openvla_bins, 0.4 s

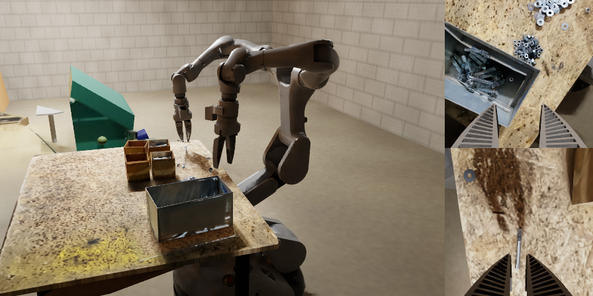R -206 -48 2296, 7 93 37, -98 14 -16, 22. L 3 53 1552, -8 94 32, 64 -20 74, 69. Camera 808, 0 -94 -34

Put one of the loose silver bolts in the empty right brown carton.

129 152 140 128 136 132 49 128 128 128 128 128 128 150
